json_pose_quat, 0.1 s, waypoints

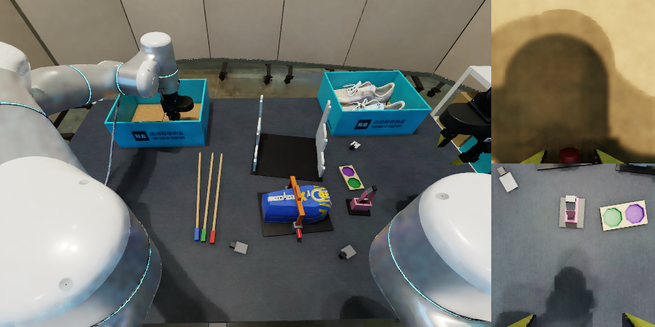R 507 -503 293, 0 0 -100, 100 -2 0, 61. L 923 330 24, 0 0 -100, -100 -1 0, 34. Camera 141 35 736, 61 -2 -79, -3 -100 0
{"right": {"position": [0.507, -0.503, 0.293], "rotation": [0.002, 0.712, 0.702, 0.000], "gripper": 0.061}, "left": {"position": [0.923, 0.330, 0.024], "rotation": [0.002, -0.710, 0.704, 0.001], "gripper": 0.034}}

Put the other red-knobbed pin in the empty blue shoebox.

{"right": {"position": [0.507, -0.503, 0.292], "rotation": [0.003, 0.713, 0.701, -0.001], "gripper": 0.062}, "left": {"position": [0.921, 0.329, 0.120], "rotation": [0.002, -0.710, 0.704, 0.000]}}
